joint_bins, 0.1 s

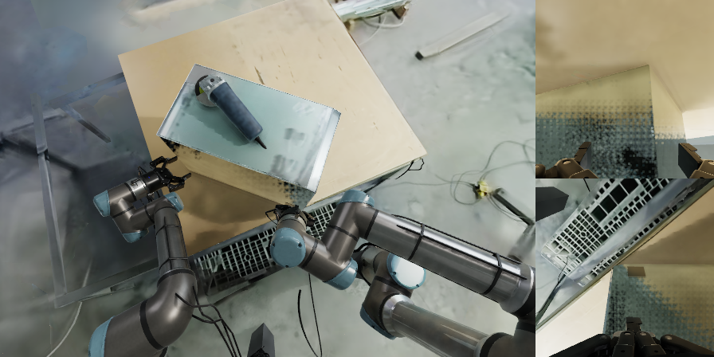R joints 110 -104 121 -112 -118 80, 363 -162 239, 23 -41 -88, 88 48 0, 0. L joints 78 -32 67 -149 -152 62, 787 35 108, 2 -91 -42, 100 2 1, 88. Camera 306 7 1075, 22 -19 -96, -65 -76 0

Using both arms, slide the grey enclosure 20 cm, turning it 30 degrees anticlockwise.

128 129 130 125 128 127 0 128 128 128 127 128 128 255
